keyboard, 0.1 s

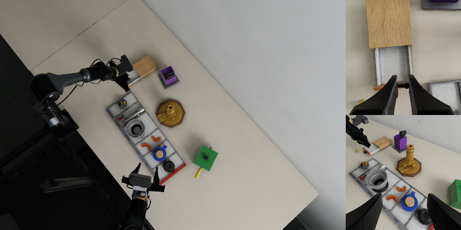R -95 1128 14, 18 57 80, 97 1 -22, 62. L -220 1312 454, 34 92 20, 51 0 -86, 16. Camera 1387, 0 98 20, 100 0 0

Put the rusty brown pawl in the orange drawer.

L> d2 f7 w5 q1 x4
